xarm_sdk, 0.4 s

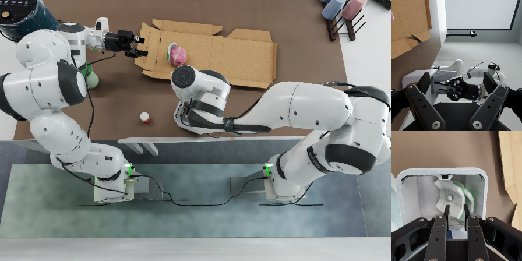R 242 26 160, 17 -6 -98, 91 -38 18, 23. L 456 215 237, -17 -98 -4, 0 -4 100, 88. Camera -156 16 1131, 27 0 -96, -1 -100 0
right.set_servo_cartesian([241.9, 26.1, 159.8, 169.5, -0.6, 67.5])
right.set_gripper_position(219)
left.set_servo_cartesian([455.8, 214.6, 236.7, 92.4, 0.1, -10.1])
left.set_gripper_position(849)

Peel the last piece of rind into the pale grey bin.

right.set_servo_cartesian([277.6, 14.8, 196.1, 174.5, 0.7, 77.4])
right.set_gripper_position(218)
left.set_servo_cartesian([467.4, 215.7, 237.2, 89.8, 0.3, -8.3])
left.set_gripper_position(850)
